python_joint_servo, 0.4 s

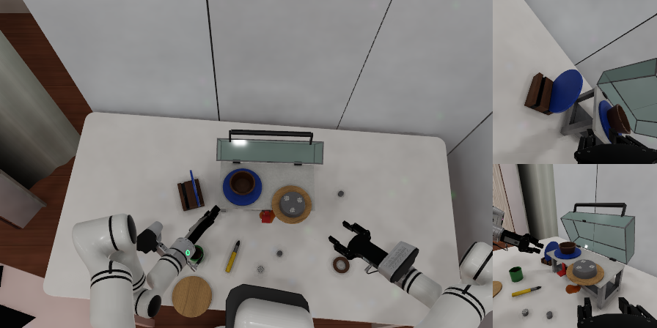R joints 46 69 -48 85 -87 -81 -7, 320 -226 151, 64 64 -43, 71 -71 0, 50. L joints -69 -95 41 -103 34 84 -43, 381 119 129, 76 -41 -50, 18 -61 77, 30. Camera 35 32 1284, 39 -1 -92, 0 -100 1
right.servo_j([0.802, 1.212, -0.845, 1.479, -1.510, -1.418, -0.118])
right.gripper.move(0.050)
left.servo_j([-1.201, -1.650, 0.723, -1.799, 0.600, 1.472, -0.755])
left.gripper.move(0.030)

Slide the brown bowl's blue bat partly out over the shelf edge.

right.gripper.move(0.051)
left.servo_j([-0.852, -1.845, 0.766, -1.083, 1.053, 1.478, -1.353])
left.gripper.move(0.031)
